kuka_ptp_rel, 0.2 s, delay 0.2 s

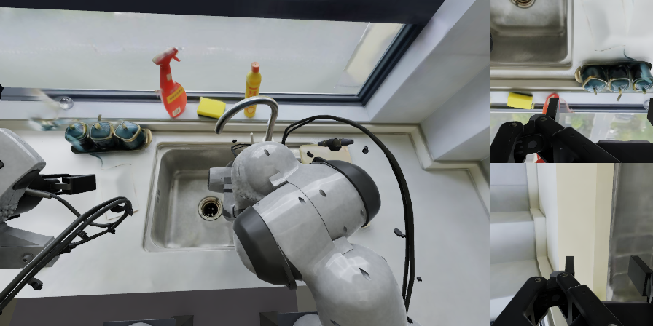R joints 32 43 -7 -117 -61 102 69, 483 -272 28, 6 -96 -29, -1 29 -96, 60. L joints 4 -62 7 -159 2 126 7, 351 306 397, 48 -1 -88, 1 100 0, 89. Camera 151 1 867, 45 -8 -89, -4 -100 7

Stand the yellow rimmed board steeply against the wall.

R: PTP_REL {A1 -0.14, A2 0.03, A3 0.13, A4 0.10, A5 -0.09, A6 -0.20, A7 0.04}
R: GRIP(59.6)
